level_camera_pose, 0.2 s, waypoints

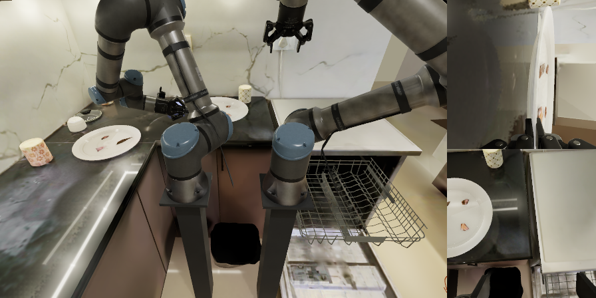R 206 171 823, 6 89 45, 100 -1 -10, 88. L -184 488 1032, 94 30 17, 30 -95 4, 6. Camera 581, -1 58 82, 100 3 0
R552543456506589545600499490088 L454622508594530517530405504006

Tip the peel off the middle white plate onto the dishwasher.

R565546457507590543599499487088 L434619494591539486538408493000
